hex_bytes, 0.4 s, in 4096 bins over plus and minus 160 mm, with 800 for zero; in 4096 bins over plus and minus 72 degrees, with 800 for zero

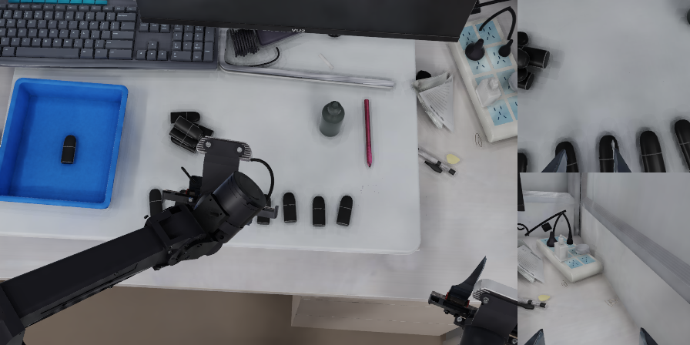R 357 999 199, 41 11 91, 91 -11 -40, 57. L -47 1027 341, 14 77 62, 98 -3 -19, 30. Camera 1110, 0 94 34, 100 0 0

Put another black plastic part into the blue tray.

8008008008008008005CB7B2AAC8107F37DC81CABC
